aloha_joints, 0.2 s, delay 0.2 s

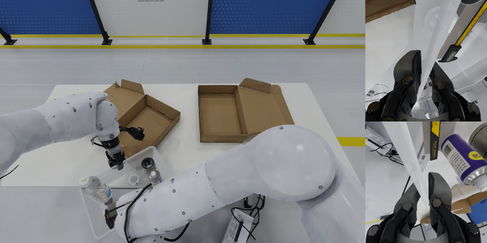R joints 15 -108 -31 -91 -12 2 69, 304 106 109, 36 -7 -93, 86 41 30, 12. L joints -18 -64 55 -64 -40 -32 -70, 413 270 111, -37 -8 -92, -67 -66 33, 10. Camera 148 23 780, 58 2 -82, 1 -100 -1
[-0.322, -1.121, 0.956, -1.114, -0.694, -0.565, -1.228, 0.08, 0.267, -1.891, -0.540, -1.594, -0.210, 0.032, 1.211, 0.10]

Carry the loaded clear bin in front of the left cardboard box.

[-0.282, -1.150, 0.982, -1.077, -0.694, -0.585, -1.190, 0.00, 0.205, -1.896, -0.566, -1.556, -0.258, 0.041, 1.207, 0.00]
